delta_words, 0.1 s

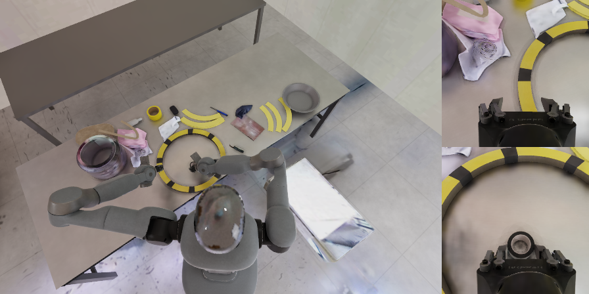R -179 1404 580, -33 87 37, 75 0 66, 48. L -402 1318 531, -11 87 48, 98 1 20, 71. Camera 1431, 0 89 45, 100 0 0

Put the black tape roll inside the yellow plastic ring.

R away 1 tipaway 0 open 16 L right 0 tipaway 0 open 1
